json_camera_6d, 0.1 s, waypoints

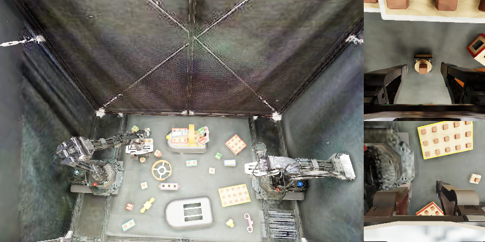R 363 265 1016, 0 44 90, -100 -2 1, 40. L -237 221 1228, 2 59 81, 100 -5 2, 53. Camera 1228, 0 -44 -90
{"right": {"position": [0.363, 0.265, 1.016], "rotation": [-0.024, 0.896, -0.443, -1.000, -0.021, 0.012], "gripper": 0.040}, "left": {"position": [-0.237, 0.221, 1.228], "rotation": [-0.048, -0.807, 0.588, 0.999, -0.049, 0.015], "gripper": 0.053}}

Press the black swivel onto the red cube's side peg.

{"right": {"position": [0.363, 0.265, 1.016], "rotation": [-0.030, 0.896, -0.443, -1.000, -0.026, 0.016], "gripper": 0.041}, "left": {"position": [-0.239, 0.231, 1.239], "rotation": [-0.042, -0.811, 0.583, 0.999, -0.039, 0.019], "gripper": 0.053}}
